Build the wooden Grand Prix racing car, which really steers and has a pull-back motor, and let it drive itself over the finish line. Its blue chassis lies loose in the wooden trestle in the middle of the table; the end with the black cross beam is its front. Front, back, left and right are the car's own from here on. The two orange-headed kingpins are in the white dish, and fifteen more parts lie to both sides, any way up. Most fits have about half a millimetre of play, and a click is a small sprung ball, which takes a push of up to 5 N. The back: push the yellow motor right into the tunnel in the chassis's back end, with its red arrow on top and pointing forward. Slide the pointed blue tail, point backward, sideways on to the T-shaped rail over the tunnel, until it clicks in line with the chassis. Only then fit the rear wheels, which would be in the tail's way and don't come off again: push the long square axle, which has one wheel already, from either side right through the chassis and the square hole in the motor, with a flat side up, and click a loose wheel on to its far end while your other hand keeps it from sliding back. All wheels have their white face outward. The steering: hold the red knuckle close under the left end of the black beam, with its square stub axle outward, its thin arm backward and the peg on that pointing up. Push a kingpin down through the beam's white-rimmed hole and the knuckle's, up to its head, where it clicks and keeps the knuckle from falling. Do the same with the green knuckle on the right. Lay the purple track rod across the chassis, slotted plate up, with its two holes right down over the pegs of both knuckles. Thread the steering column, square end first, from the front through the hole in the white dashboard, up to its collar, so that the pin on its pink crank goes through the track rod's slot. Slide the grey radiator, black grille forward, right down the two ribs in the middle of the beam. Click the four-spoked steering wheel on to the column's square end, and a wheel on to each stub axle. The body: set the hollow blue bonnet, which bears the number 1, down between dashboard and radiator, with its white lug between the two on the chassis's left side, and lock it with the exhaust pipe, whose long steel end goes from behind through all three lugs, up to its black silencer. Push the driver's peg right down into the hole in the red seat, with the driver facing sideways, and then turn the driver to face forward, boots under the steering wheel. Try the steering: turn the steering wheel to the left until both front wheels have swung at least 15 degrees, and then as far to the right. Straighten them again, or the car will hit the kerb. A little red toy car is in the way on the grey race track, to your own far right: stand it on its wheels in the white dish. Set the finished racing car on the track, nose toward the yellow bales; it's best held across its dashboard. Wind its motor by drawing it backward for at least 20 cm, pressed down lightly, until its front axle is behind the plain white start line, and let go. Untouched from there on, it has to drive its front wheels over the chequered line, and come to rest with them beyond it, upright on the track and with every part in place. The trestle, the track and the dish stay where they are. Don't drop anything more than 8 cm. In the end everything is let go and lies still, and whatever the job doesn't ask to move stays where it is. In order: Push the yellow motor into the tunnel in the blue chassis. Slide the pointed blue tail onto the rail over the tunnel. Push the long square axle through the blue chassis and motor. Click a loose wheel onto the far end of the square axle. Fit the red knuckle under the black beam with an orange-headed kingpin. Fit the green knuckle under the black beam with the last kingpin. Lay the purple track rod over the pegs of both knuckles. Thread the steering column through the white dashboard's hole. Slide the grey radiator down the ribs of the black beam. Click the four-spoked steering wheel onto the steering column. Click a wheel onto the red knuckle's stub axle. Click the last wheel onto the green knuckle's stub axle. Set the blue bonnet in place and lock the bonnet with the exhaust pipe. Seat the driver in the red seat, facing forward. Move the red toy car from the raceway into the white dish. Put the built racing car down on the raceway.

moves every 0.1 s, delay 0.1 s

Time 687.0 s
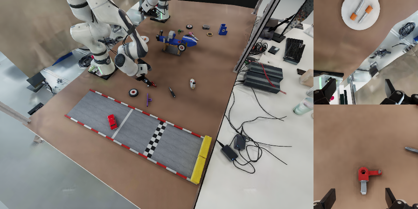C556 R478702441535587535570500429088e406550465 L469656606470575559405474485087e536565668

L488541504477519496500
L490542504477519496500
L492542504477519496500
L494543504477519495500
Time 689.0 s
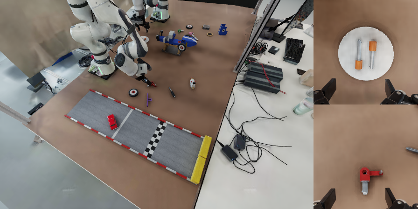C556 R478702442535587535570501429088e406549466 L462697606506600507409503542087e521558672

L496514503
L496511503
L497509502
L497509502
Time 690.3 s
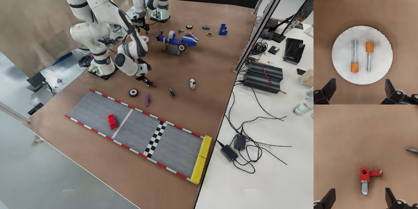C556 R478702442535587535570501429088e406549466 L460701607504600508410500543087e521560670

L501498499
L501498499
L501498499
L501498499
L501498499
L501498499
L501498499
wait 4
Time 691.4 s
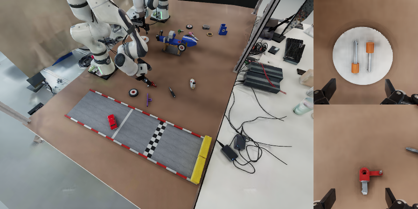C556 R478702442535587535570501429088e406549466 L461700607504600507410501543087e521559670

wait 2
R504508501500499499461 L500500500498501495460
R508516502500499499461 L500500498496502490460
R512524505500499499463 L501501496493503484460
R515532506499498499473 L501501495492502481460
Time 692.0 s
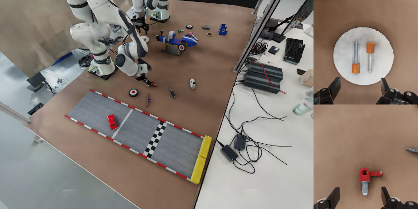C556 R478703443535587536571501429067e407550463 L461701607509599505411506546064e518559670

R515533506498499499482 L502507493492501482466
R514531506498499498491 L505513492492501485476
R512525505 L508519493495500490486
R509519502 L509523494497499494500
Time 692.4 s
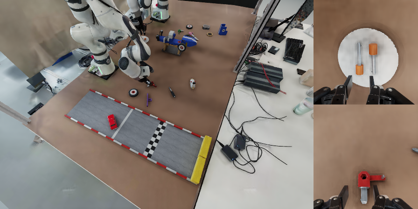C556 R481710445534586537572502430049e410554457 L461702606524597496415523548030e513560669

R507514500 L508524496499498496500
R506511499 L504521497500497498500
R505508499 L500519497
R504507499 L498518497
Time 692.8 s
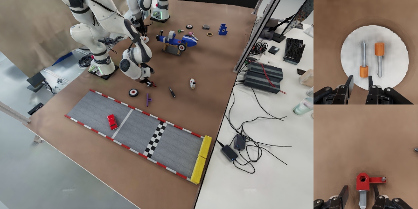C556 R482712445535586538572502430049e412555454 L464706605527596496415525547030e512562667

R504507499 L498518497
R503507499 L498517497
R502506500498500500491 L497517498
R502504501499500500491 L497518498
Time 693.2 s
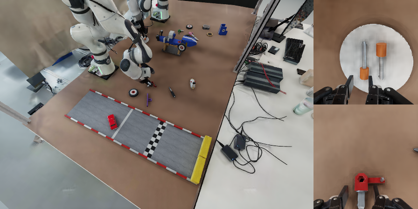C556 R483713445535586536572500430047e412556453 L465708605527596497415526547030e512563665

R501502500500500500493 L496515498
L495513497
R500500499500500500460 L494511497
R499499499500500500460 L494510497
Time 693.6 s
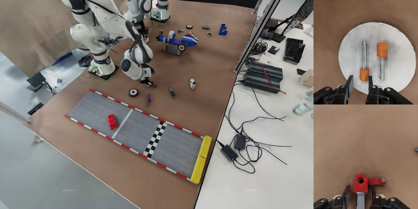C556 R483714445535587536572500430037e413557452 L466710605528596497415526546030e512564664

R499499499500500500463 L494510497
R499499499500500500473 L494510498
R499499499500500500476 L494509499
R499499499500500500476 L495507499
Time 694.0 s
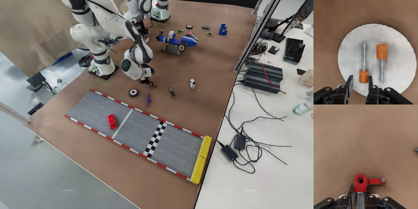C556 R483714445535587536572500430024e413557452 L465711605528596496415526546030e512565663

R499499499500500500476 L497504499
hold
hold
L501498499
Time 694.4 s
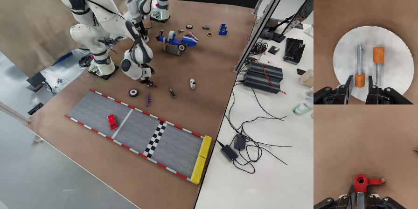C556 R483714445535587536572500430024e413557452 L464713604527596497415526545030e512566661

L501498500
L501498501
L501498501
L501498501500501500469
L501498501500501500469
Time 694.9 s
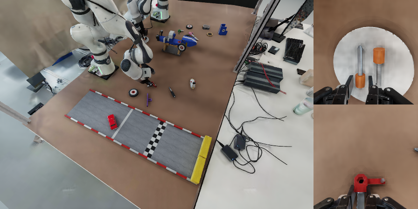C556 R483714445535587536572500430024e413557452 L464713604527596497414525545028e512566661

L501498501500501500472
L502498501500501500481
L502498501500501500481
L502498501500501500481
L502498501
L502498501
R499500502 L502499502
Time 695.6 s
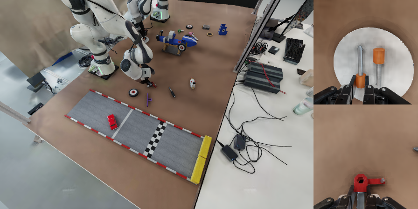C556 R483714445535587535571499430024e413557452 L464713604527596496415526546018e512566661

R499500502 L502499502
R499500502 L501500502
R499500502
R499500502
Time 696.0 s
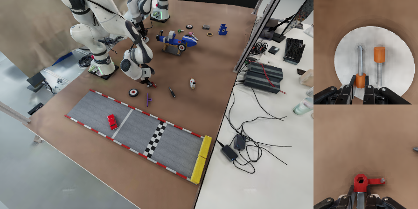C556 R483714445535587535571499430024e413557452 L464712604527596496415526546018e512566662

R499500502
R499500502
R499500502
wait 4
R500482502
R500464504
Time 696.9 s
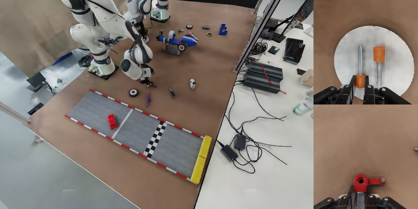C556 R483713445535586536572500430024e412555455 L464712604527596496415526546018e512566662

R500453522499498504490
R499447540498496508490
R497456551497495510490
R495466554496495510490
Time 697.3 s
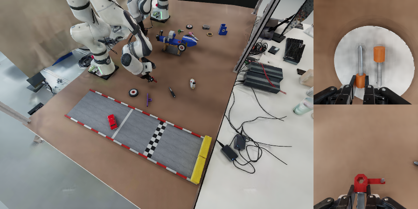C556 R484701454531586539575503434024e408550467 L464712604527596496415526546018e512566662

R494475551495495509490
R494484535496497507490
R497487533496498506490
R499488534496498504490
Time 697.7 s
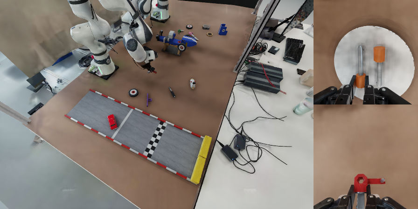C556 R483695468522590538579506439024e404546484 L464712604527596496415526546018e512566662

R502488541496497504490
R503489534497498503490
R504489536497499502490
R504488538497499501490
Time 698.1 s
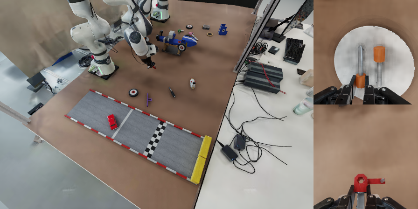C556 R482693478517591537581508442024e401546492 L464712604527596496415526546018e512566662

R505488544497498500490
R506489536497499500490
R506490538497499499490
R507490541498499498490
